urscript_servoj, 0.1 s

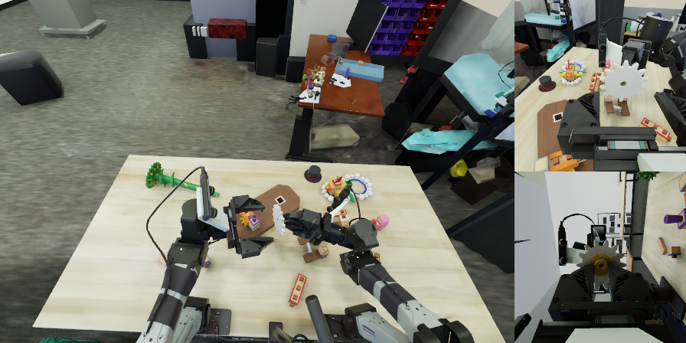R joints 14 63 25 48 -62 100, 242 -8 271, 25 96 8, 0 9 -100, 22. L joints -4 51 38 -2 70 15, 228 53 283, 26 -96 -9, -96 -26 0, 92. Camera -58 76 865, 63 1 -78, 4 -100 2
servoj([0.2387, 1.1019, 0.4376, 0.8353, -1.0744, 1.7446]) # right
rq_move(195) # right
servoj([-0.0780, 0.8927, 0.6591, -0.0305, 1.2239, 0.2544]) # left
rq_move(2) # left

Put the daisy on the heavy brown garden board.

rq_move(255) # right
servoj([-0.0780, 0.8931, 0.6593, -0.0317, 1.2243, 0.2546]) # left
rq_move(0) # left
